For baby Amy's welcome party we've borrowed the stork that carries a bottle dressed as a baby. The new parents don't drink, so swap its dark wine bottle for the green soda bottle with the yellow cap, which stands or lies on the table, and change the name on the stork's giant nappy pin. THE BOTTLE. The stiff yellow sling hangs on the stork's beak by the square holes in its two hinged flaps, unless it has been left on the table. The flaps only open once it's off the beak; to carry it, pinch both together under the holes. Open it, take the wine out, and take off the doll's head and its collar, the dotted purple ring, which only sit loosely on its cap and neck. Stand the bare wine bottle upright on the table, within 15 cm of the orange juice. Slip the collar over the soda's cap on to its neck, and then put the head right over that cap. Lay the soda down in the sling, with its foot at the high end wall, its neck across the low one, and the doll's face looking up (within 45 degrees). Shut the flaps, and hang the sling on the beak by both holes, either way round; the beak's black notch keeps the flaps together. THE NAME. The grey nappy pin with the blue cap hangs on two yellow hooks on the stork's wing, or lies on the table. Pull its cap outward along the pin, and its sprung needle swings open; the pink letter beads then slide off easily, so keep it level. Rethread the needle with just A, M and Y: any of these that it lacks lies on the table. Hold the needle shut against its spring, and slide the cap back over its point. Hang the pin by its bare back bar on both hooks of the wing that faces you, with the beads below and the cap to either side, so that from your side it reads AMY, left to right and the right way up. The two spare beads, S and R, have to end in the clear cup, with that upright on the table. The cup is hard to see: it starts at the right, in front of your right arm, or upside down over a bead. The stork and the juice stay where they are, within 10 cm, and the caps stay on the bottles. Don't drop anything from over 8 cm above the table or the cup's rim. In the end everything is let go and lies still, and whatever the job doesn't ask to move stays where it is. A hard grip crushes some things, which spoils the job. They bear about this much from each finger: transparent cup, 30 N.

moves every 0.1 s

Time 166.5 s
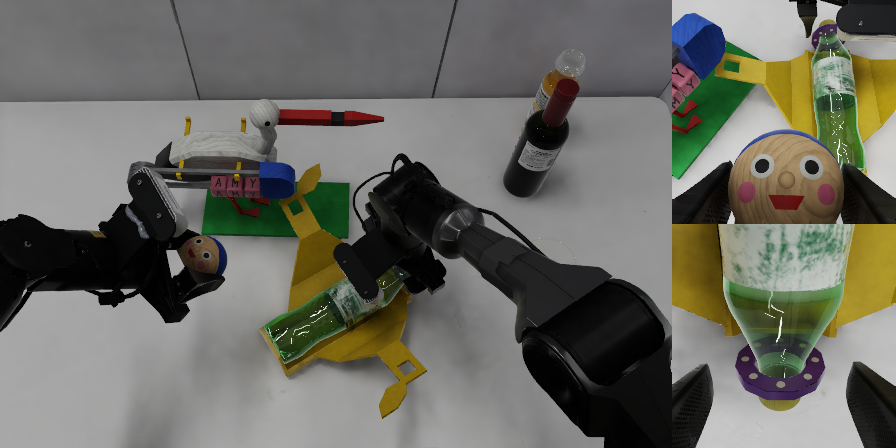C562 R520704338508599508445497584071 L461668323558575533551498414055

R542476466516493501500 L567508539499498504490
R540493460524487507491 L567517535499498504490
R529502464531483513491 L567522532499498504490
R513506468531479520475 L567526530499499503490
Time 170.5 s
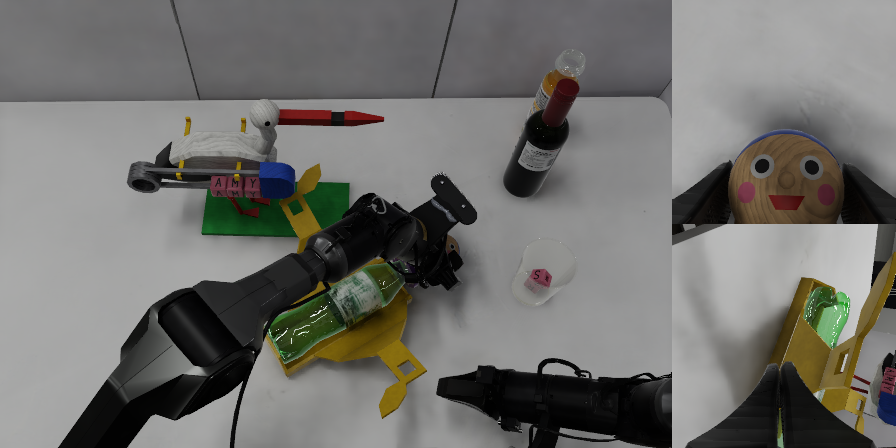C562 R529698293416550522452413513000 L537714346546586523553494415055

L497508498488496490490
L497505500491497493490
L497503502495498496490
L495504500
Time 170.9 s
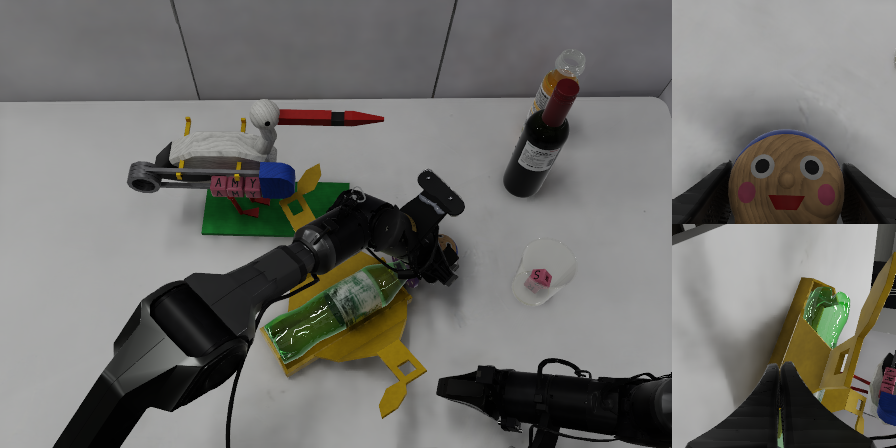C562 R529698293416550522452413513000 L536715346552584518555483418055

L493505497
L491504497
L489504497
L491504498
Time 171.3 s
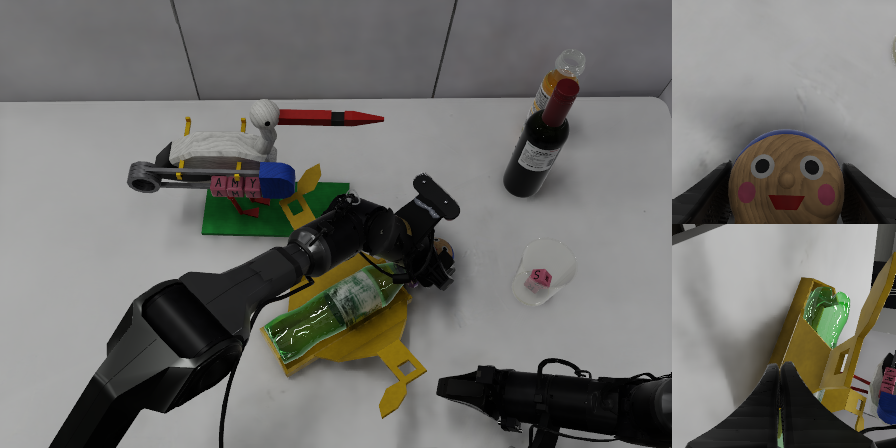C562 R529698293416550522452413513000 L535715344552583518555483418055

L494504500
L495501500
L495498500
L495496500
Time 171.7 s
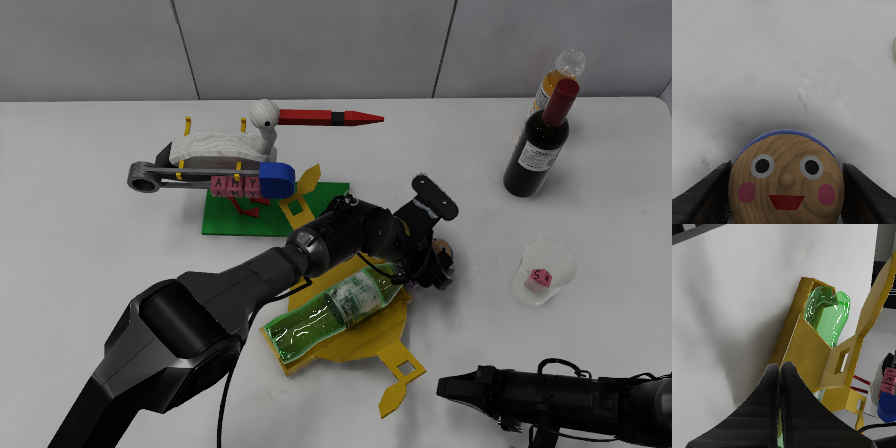C562 R529698293416550522452413513000 L535715344552583518555483418055

L495494500
L495496500
L495497500
L494497500500500498490
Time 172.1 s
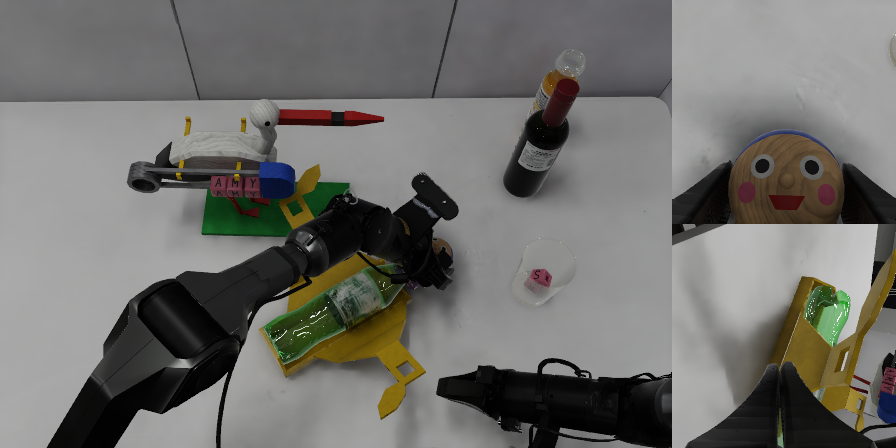C562 R529698293416550522452413513000 L534714344552583518555483418055

L494496500501500496490
L494496501502500495490
L496496501503499494490
L496498501504499492490
